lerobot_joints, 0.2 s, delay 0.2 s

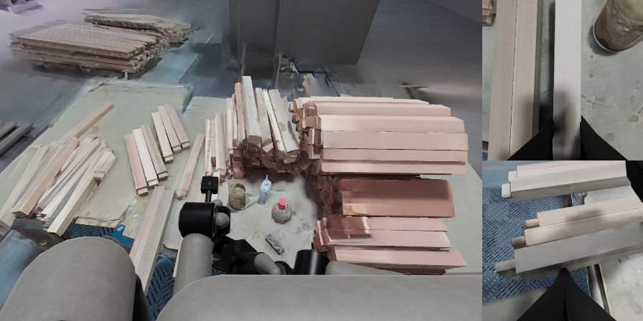R joints -7 40 -70 -114 5 19 -7, 287 118 78, 20 80 -57, 97 -25 0, 0. L joints 34 3 -13 -142 -13 80 2, 409 139 86, 50 1 -87, -1 -100 -1, 18. Torso joints 709. Base. Camera 62 61 681, 70 0 -71, 0 -100 1
{"right_j1.pos": -7.1, "right_j2.pos": 39.6, "right_j3.pos": -70.0, "right_j4.pos": -113.7, "right_j5.pos": 5.2, "right_j6.pos": 19.1, "right_j7.pos": -6.7, "right_grip.pos": 0, "left_j1.pos": 33.7, "left_j2.pos": 3.3, "left_j3.pos": -13.1, "left_j4.pos": -141.7, "left_j5.pos": -12.6, "left_j6.pos": 79.7, "left_j7.pos": 1.5, "left_grip.pos": 20, "t1.pos": 708.7, "forward.pos": 0.0, "left.pos": 0.0, "turn_left.pos": 0.0}

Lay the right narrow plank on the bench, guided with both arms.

{"right_j1.pos": -6.8, "right_j2.pos": 38.1, "right_j3.pos": -70.1, "right_j4.pos": -113.1, "right_j5.pos": 4.8, "right_j6.pos": 19.8, "right_j7.pos": -6.4, "right_grip.pos": 0, "left_j1.pos": 33.3, "left_j2.pos": 3.4, "left_j3.pos": -12.8, "left_j4.pos": -141.7, "left_j5.pos": -12.2, "left_j6.pos": 80.2, "left_j7.pos": 0.9, "left_grip.pos": 0, "t1.pos": 708.7, "forward.pos": 0.3, "left.pos": 0.3, "turn_left.pos": 0.0}
